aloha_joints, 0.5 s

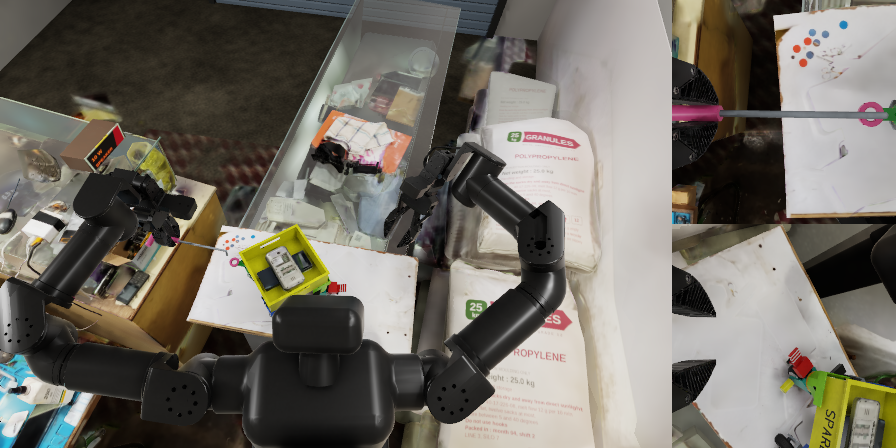R joints -129 -50 134 -85 -57 -25 90, 399 -203 165, -41 41 -82, 71 71 0, 38. L joints -126 80 -111 -107 9 12 -97, 409 406 146, -1 -5 -100, -97 25 -1, 14. Camera -159 -7 1091, 55 -3 -84, -2 -100 3
[-2.198, 1.403, -1.940, -1.869, 0.149, 0.209, -1.690, 0.13, -2.255, -0.867, 2.343, -1.492, -0.987, -0.430, 1.572, 0.36]

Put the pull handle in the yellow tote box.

[-2.258, 1.348, -1.884, -1.903, 0.200, 0.225, -1.772, 0.00, -2.359, -0.934, 2.395, -1.697, -0.945, -0.243, 1.408, 0.26]
